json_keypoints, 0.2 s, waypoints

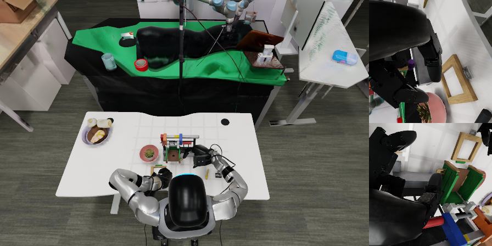R 294 -39 122, -35 58 -74, 76 64 14, 61, tips -10 50 129, -4 123 127, -44 50 62. L 251 148 77, 70 52 -50, 6 64 76, 23, tips -15 -71 126, -13 -104 124, -52 -47 58. Camera -146 11 1138, 57 -3 -82, -7 -100 -1
{"right": {"points": [335.9, -108.5, 211.1, 263.5, -65.3, 116.6, 325.1, -13.6, 127.9], "thumb": [-10.0, 50.4, 129.3], "index": [-3.7, 122.8, 127.5], "middle": [-43.7, 50.4, 62.0]}, "left": {"points": [167.1, 86.0, 136.3, 252.0, 162.4, 93.4, 249.2, 134.5, 60.3], "thumb": [-14.5, -71.3, 125.5], "index": [-13.3, -104.1, 124.5], "middle": [-51.6, -47.3, 58.4]}}

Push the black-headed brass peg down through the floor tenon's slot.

{"right": {"points": [336.0, -108.6, 210.9, 260.9, -67.6, 115.9, 327.7, -11.4, 128.3], "thumb": [-9.9, 51.1, 129.3], "index": [-3.6, 122.0, 127.5]}, "left": {"points": [180.4, 91.4, 145.9, 252.1, 174.6, 91.7, 251.9, 138.5, 58.3], "index": [-13.1, -103.4, 124.3]}}
